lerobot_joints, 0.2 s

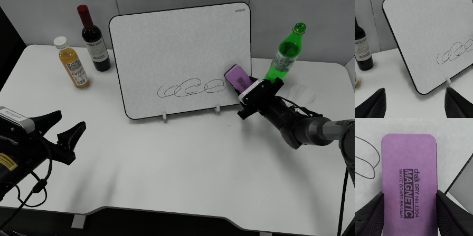R joints 5 119 -51 -34 -46 -17, 485 -189 101, 82 47 -33, 57 -67 48, 47. L joints -21 39 -13 -14 -4 13, 244 219 230, 89 -32 -33, -34 -94 1, 57. Camera 7 -38 685, 51 6 -86, 11 -99 0
{"right_j1.pos": 4.7, "right_j2.pos": 119.3, "right_j3.pos": -51.4, "right_j4.pos": -33.6, "right_j5.pos": -45.6, "right_j6.pos": -16.9, "right_grip.pos": 46, "left_j1.pos": -20.7, "left_j2.pos": 39.1, "left_j3.pos": -12.7, "left_j4.pos": -13.5, "left_j5.pos": -4.4, "left_j6.pos": 13.4, "left_grip.pos": 56}

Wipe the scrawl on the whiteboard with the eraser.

{"right_j1.pos": 8.8, "right_j2.pos": 121.8, "right_j3.pos": -53.2, "right_j4.pos": -29.0, "right_j5.pos": -45.6, "right_j6.pos": -18.7, "right_grip.pos": 1, "left_j1.pos": -20.7, "left_j2.pos": 39.1, "left_j3.pos": -12.7, "left_j4.pos": -13.5, "left_j5.pos": -4.4, "left_j6.pos": 13.4, "left_grip.pos": 57}
